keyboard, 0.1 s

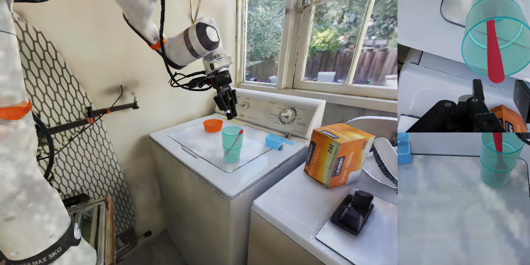R 114 225 657, 27 94 -21, 57 2 82, 31. Camera 431, -2 40 91, 100 6 0

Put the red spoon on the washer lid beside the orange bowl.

> d3 f13 w1 q1 x1
